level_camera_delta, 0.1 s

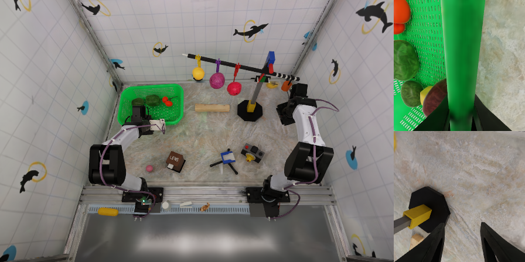R 397 778 521, 11 91 41, 28 36 -89, 37. L -290 864 548, 1 80 60, 4 60 -80, 13. Camera 945, -3 87 50, 100 4 0

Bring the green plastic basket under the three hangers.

R500500500500500500499 L494483510508497503487
